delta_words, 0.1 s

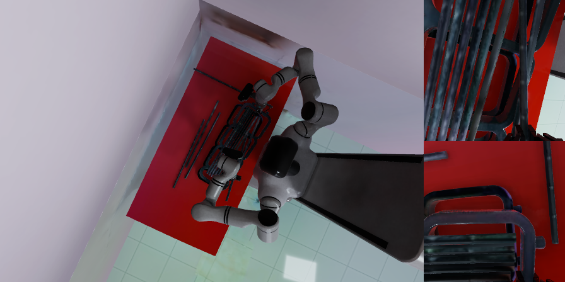R 267 1258 219, 16 98 -12, 56 1 83, 14. L 115 1225 -148, 17 94 -29, 93 -25 -26, 11. Camera 1326, 0 100 4, 100 0 0

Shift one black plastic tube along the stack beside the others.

R right 0 tipaway 0 close 14 L left 5 up 3 near 16 ccw 1 close 11
